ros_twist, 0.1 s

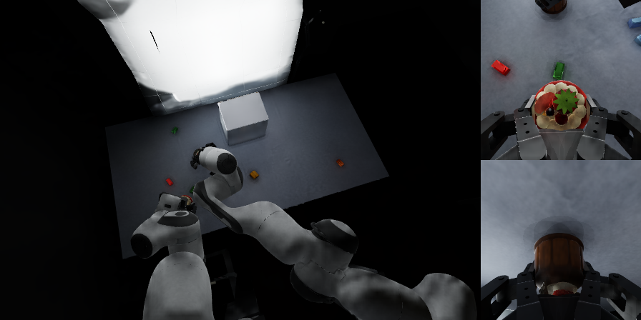R 746 243 40, 51 31 -81, -55 84 -3, 44. L 540 342 87, 41 -24 -88, -52 -85 -1, 53. Camera 356 166 1009, 30 -9 -95, -29 -96 0

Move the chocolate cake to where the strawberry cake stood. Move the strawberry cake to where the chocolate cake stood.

right_twist: {linear: {x: 0.000, y: 0.000, z: -0.029}, angular: {x: 0.00, y: 0.00, z: 0.00}}
right_gripper: {position: 0.004}
left_twist: {linear: {x: 0.000, y: 0.000, z: 0.000}, angular: {x: 0.00, y: 0.00, z: 0.00}}
left_gripper: {position: 0.013}
